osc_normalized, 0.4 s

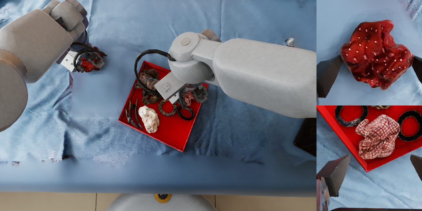R 495 -85 97, 7 -8 -99, 79 62 0, 81. L 618 259 12, 5 7 -100, 57 82 8, 90. Camera 293 -7 856, 19 2 -98, 1 -100 -2

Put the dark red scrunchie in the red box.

[0.000, 0.000, 0.000, 0.000, 0.000, 0.000, -0.66, 0.009, -0.001, 0.176, 0.000, -0.004, 0.000, -0.24]
